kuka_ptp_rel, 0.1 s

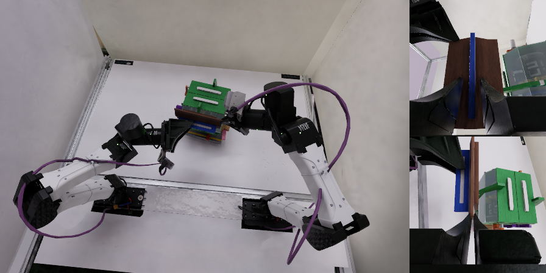R joints 28 63 80 -49 -41 -38, 205 -83 346, 25 88 -40, 95 -15 26, 4. L joints -39 54 31 23 45 105, 201 25 301, 12 -99 0, 26 4 -96, 30. Camera -161 -50 922, 47 3 -88, 10 -99 2

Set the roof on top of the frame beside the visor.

R: GRIP(0.0)
L: GRIP(30.0)
